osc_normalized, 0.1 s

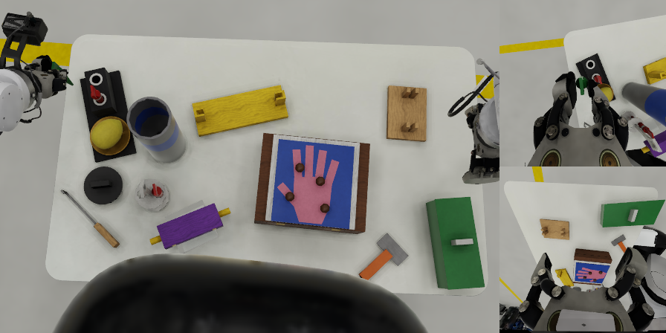R 415 -400 242, 2 -14 -99, -99 -10 0, 123. L 519 412 182, 56 -6 -83, -10 -100 1, 21. Camera 170 -9 1092, 20 2 -98, 8 -100 0

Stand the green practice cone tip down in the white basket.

[0.000, 0.000, 0.000, 0.000, 0.000, 0.000, -1.00, -0.069, -0.030, -0.005, 0.010, -0.004, -0.110, 0.70]
